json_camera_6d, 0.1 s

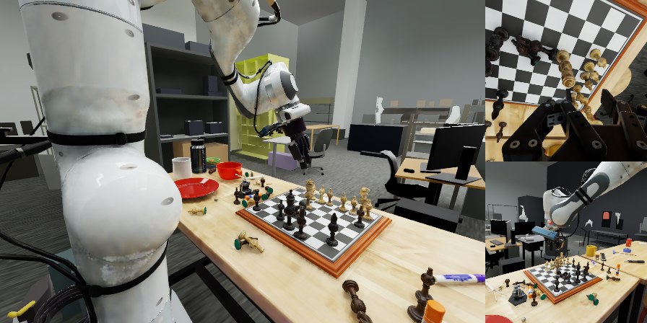R 224 7 709, 35 92 18, 53 -35 77, 46. Camera 370, 0 -97 -25
{"arm": {"position": [0.224, 0.007, 0.709], "rotation": [-0.773, 0.182, 0.608, 0.526, -0.352, 0.774], "gripper": 0.046}}

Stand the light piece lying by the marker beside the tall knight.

{"arm": {"position": [0.197, 0.015, 0.663], "rotation": [-0.824, 0.011, 0.567, 0.527, -0.355, 0.772], "gripper": 0.046}}
